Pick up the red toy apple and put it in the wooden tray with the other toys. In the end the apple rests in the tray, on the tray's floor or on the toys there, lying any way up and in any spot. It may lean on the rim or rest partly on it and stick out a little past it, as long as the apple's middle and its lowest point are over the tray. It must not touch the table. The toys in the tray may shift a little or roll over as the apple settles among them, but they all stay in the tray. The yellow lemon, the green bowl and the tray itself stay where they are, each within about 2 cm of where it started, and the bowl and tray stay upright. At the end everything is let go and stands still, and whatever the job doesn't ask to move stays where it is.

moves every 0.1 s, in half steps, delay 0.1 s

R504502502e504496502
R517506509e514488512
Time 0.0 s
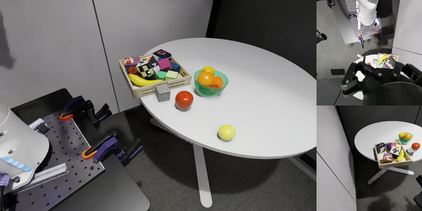C545 R468510344492600503453493588089e373446277

R539514520e531474524
R566524532499500498500e555458541
R591536546498500497500e580444560
R614550555e604436578
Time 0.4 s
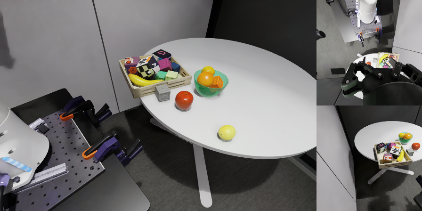C545 R473512346493600504453493588089e376444280

R633566564495498496500e628432596
R648584567493496498500e649436610
R657606568493496498500e665446620
R663626566490496497500e681462628
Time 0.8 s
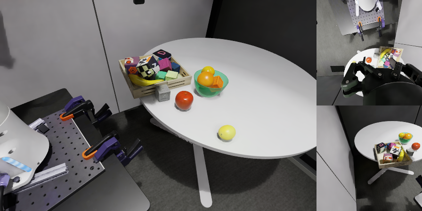C545 R489522356496600504454494588089e391436290

R662646564490494497500e689482632
R655664559490494497500e695502630
R647678552493492498500e693524624
R635686547493492498500e687542616
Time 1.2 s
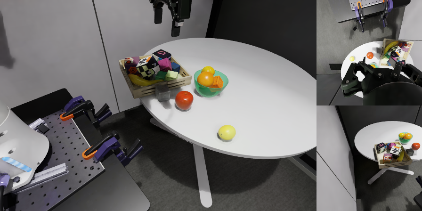C545 R510543366498600502453497588089e415433307

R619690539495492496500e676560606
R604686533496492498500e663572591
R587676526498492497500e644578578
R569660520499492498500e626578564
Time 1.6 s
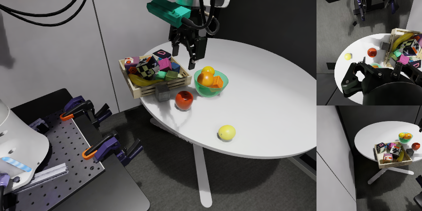C545 R524571371499600501451499587089e439439322

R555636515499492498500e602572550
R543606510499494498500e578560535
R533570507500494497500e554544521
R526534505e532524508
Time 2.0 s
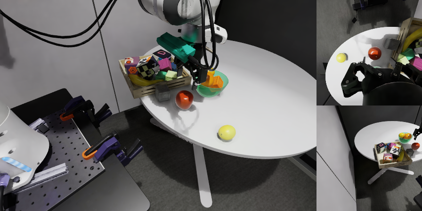C545 R530592373499600500449499586089e453449330

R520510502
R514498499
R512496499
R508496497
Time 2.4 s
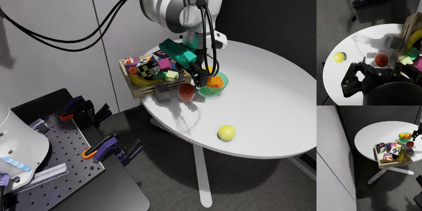C545 R532595374499600500449499586089e456451331

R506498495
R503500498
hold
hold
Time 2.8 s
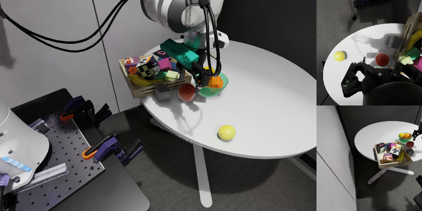C545 R533595374500600500448500585089e457451330

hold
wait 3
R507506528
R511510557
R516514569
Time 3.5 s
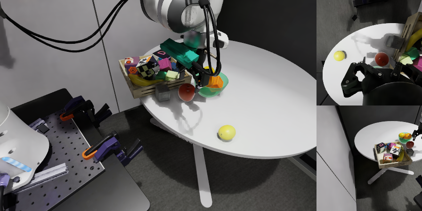C545 R533595375500600501447499585089e457452331

R513540569
R510562558497504502500
R509568544495506504500
R509572528496506501500
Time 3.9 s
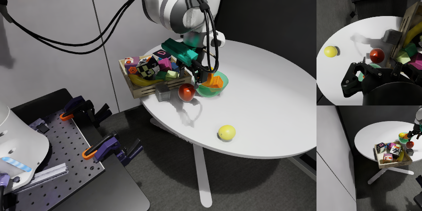C545 R534599384500600502446499584089e460456335

R511566517497506500500
R510556510
R508546507
R506538505
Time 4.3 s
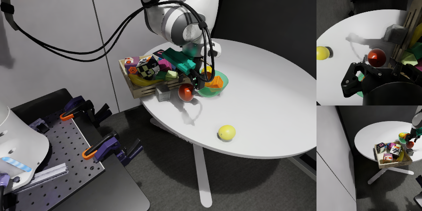C545 R535608386499600501446499584089e464463338

R506530505
R505526504
R505524504
R504522502
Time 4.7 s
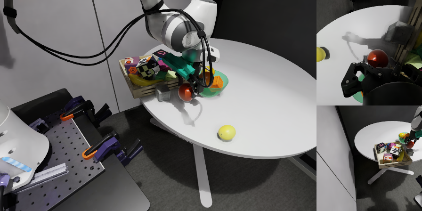C545 R535613387499600501446499584089e466466340

R502522503
R502518503
R502512503
R502508503
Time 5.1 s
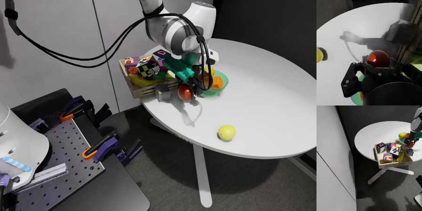C545 R535615387499600501446499584089e467467340

R502504503
R502502503
hold
hold
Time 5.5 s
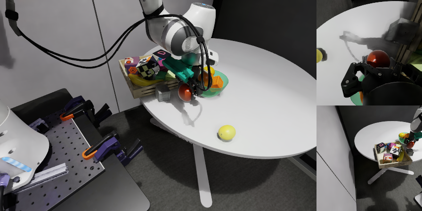C545 R535616387500600501447499585089e467468341

hold
hold
hold
hold
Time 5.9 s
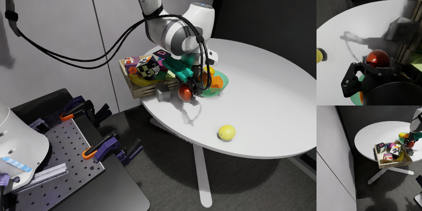C545 R536616387500600500448500585089e467468342

hold
hold
hold
R499500498500498500460
R499500498500498500460
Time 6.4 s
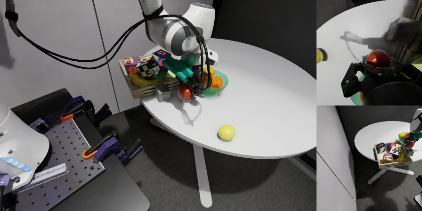C545 R536616387500600500448500585088e467468342

R499500498500500500460
R500500500500500500460
R498502497500500503460
R496502498500500503460
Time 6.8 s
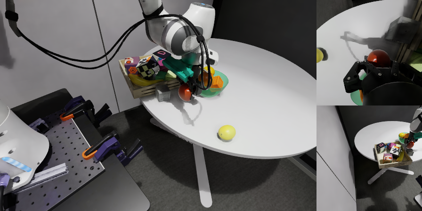C545 R536616387501600500448500585073e467468342

R496502498500500503460
hold
hold
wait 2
R497468500
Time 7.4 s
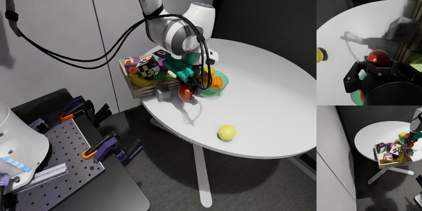C545 R536616387500600500448500585073e467468341

R498432501500500500490
R496384505502492499490
R496342511503484498490
R475324527503478498490
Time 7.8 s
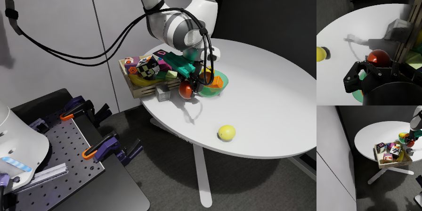C545 R536610388499600499447500585073e465465340

R468364520502480499490
R452372530502478499490
R441408538500478497490
R435426553500478497490
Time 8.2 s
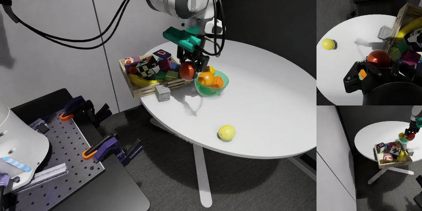C545 R534590393499600500440499580073e457455336

R431440561500478497490
R443454547500484497490
R444466549500484497490
R444474551500486497490
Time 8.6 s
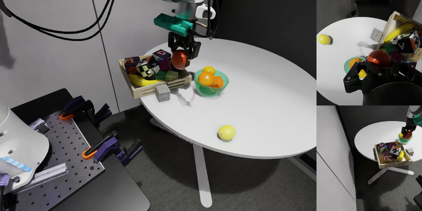C545 R526583402499600500433499574073e453452337

R437478562500484497490
R448480553500488497490
R449480558499488496490
R448480561501488494490
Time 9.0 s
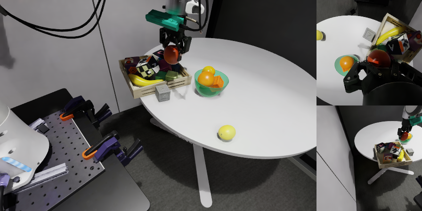C545 R518583410498600500427498569073e450451339

R444480571501486494490
R454480561502488496490
R455482566500488497490
R454484568500488497490
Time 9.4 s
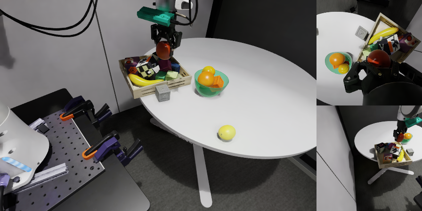C545 R509582419498600500422499563072e448451342

R452488578500488497490
R460490569500490497490
R458498570500490497490
R457502574502488496490
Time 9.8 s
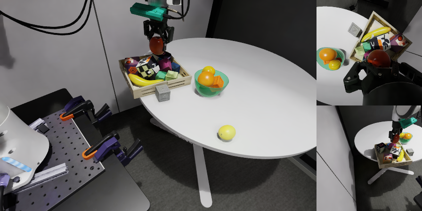C545 R502581427498600500419499558072e446452344

R451506581502486496490
R460504569502490496490
R468526563500490497490
R475546555500488497490
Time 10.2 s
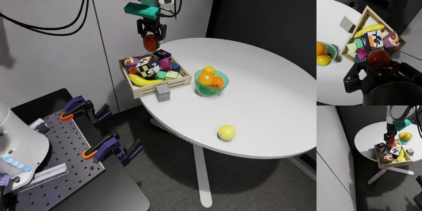C545 R494583437499600500414499552072e446455349

R475566555500486497490
R481556548503490498490
R492564542505488496490
R500572533506488495490
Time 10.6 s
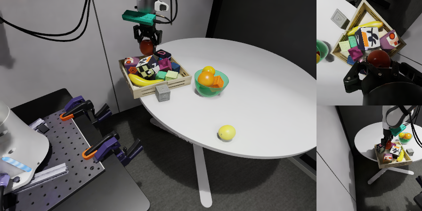C545 R490591441498600497412499547072e447460354

R507578528506486495490
R505568526508486497490
R507560525508488497490
R507550525506492495490
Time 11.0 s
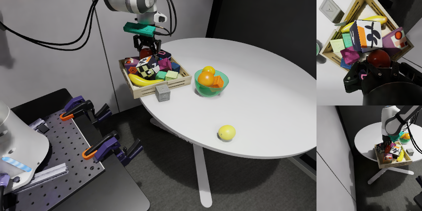C545 R489603442498600497410499543072e450466358

R508540524506494495490
R510532523506494495490
R510526523506494495490
R510520523506496495490
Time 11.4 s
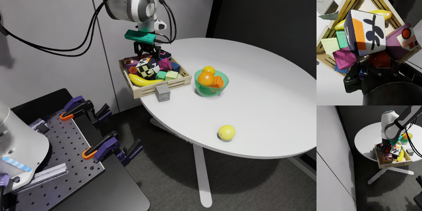C545 R489610442497600497409499542072e452471360

R509518521506496495490
R509516521505496494490
R508516519505496494490
R508514519505496494490
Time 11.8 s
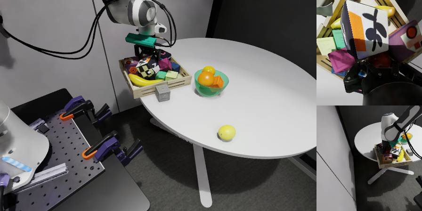C545 R489613443497600497409498542072e453473361

R509510518505496494490
R511504517506496495490
R511500517506496495490
R511500517506496495490
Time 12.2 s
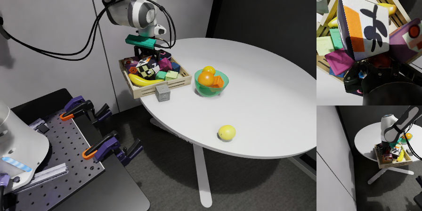C545 R489615443497600497409498541072e453474362

R511500517506496495490
R511500517506496495490
R510500513505496494490
R507500509504498495490
R501500504
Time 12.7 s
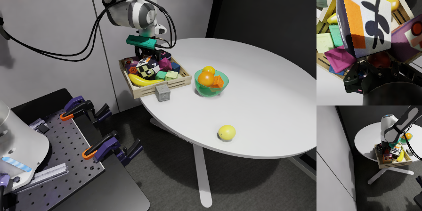C545 R490615445499600500408499540072e453475362

hold
hold
hold
hold
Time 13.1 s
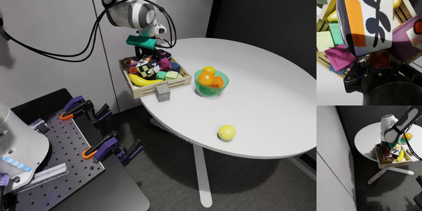C545 R491615445500600500408500540072e452475363

R496500498498500501518
R496500498498500501517
R498500497498500501518
R499498498498500501511
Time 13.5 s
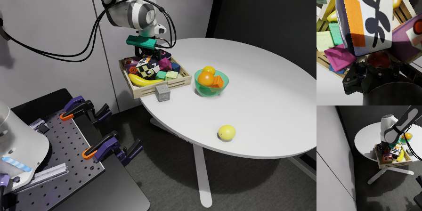C545 R490615445500600500408500540083e452475363

hold
hold
hold
hold
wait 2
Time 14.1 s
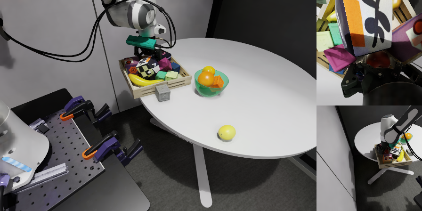C545 R490615445500600500408500540090e452475363

hold
hold
R500462500
R503424500
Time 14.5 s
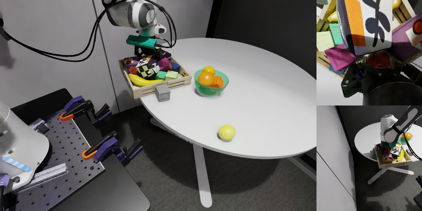C545 R490615445500600499408500540090e452474362

R500378500
R498346497
R494332492
R489330486
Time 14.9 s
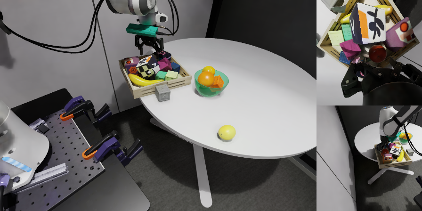C545 R492600447501600499408502540090e450468359

R482382481
R478434479
R477480480504500505500
R479504483504500505500
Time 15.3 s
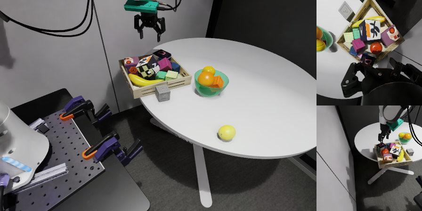C545 R493581447503600499408503540090e446459353

R480508488505500506500
R488502494505500504500
R494494499
R500490503
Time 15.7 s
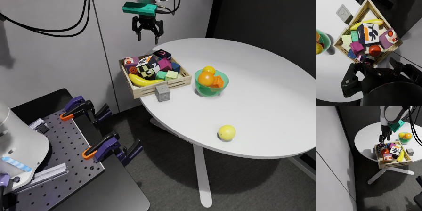C545 R491583445500600499408500540090e446458352

R500492503
R500496503
hold
R501504502
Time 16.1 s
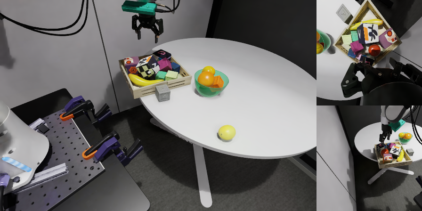C545 R490582445500600500408500540090e445457351

R502504503
R502504503
R502504503
R502504503
R502504503
R502504503
R502504503
R502504503
R502502503
R502502503
R504500505
R504500505
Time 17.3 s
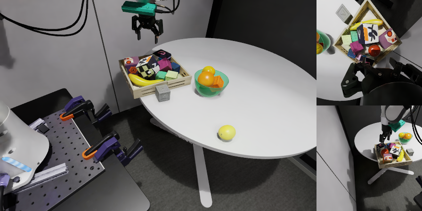C545 R490582445500600500408500540090e445457351

R502498503
hold
hold
hold
hold
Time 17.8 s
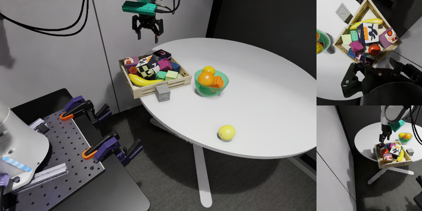C545 R491582445500600501408500540090e445457352

hold
hold
hold
hold
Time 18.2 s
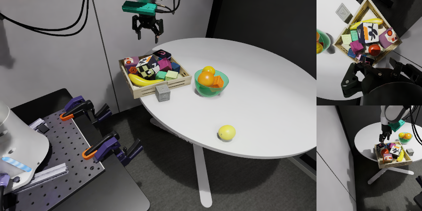C545 R491582445500600501408500540090e445457352

hold
hold
hold
hold
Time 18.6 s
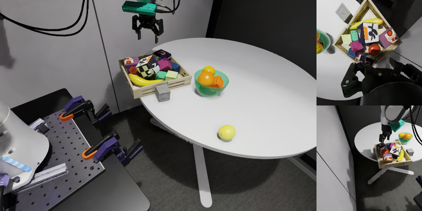C545 R491582445500600501408500540090e445457352

hold
hold
hold
hold
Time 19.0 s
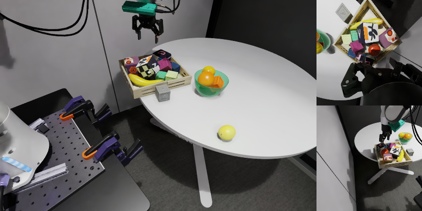C545 R491582445500600501408500540090e445457352

done
